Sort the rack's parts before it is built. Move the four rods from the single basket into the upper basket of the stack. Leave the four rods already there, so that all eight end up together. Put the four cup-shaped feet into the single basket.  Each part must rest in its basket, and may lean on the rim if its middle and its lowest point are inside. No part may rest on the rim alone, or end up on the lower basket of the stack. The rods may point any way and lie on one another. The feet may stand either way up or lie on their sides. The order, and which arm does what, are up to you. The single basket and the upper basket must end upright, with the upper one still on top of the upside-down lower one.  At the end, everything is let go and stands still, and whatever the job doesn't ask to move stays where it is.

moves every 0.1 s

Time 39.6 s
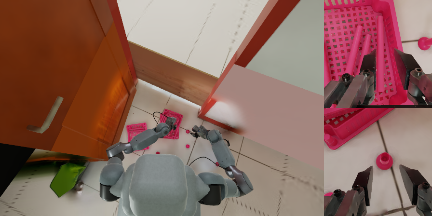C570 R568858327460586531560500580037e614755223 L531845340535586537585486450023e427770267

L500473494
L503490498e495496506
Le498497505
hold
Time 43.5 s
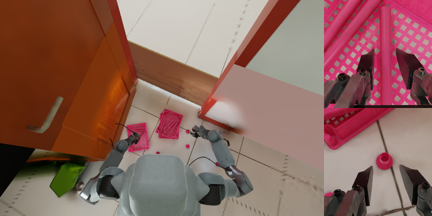C570 R568858327460586531560500580037e614755223 L449874318529586542572510431025e401764211

L500502500500500500478
L500501499500500500486
L500500499500500500492
L500492499500500500492
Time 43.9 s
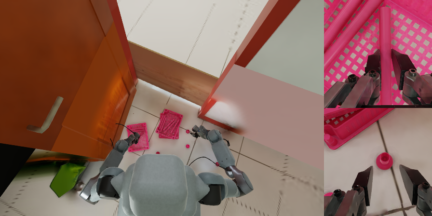C570 R568858327460586531560500580037e614755223 L449873318529586542572510431015e401764211

L500483499500500500492
L500469501
L501461501
L502473502
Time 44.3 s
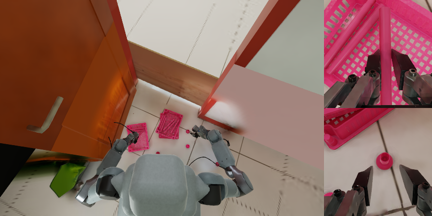C570 R568858327460586531560500580037e614755223 L448863318529586542572510431015e397761209

L503490502
hold
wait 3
R497508502 L510496503498498496490
R494516505 L519492508496496491490
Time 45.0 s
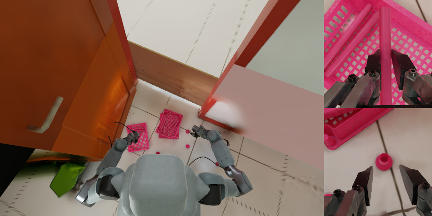C570 R567860328460586531560499580037e613756224 L452861318532586540573505432015e398761209

R491521505 L524487515497495490490
R493521506 L523487517497494491490
R494517505 L527488515497494490490
R495514504 L527488516497494490490
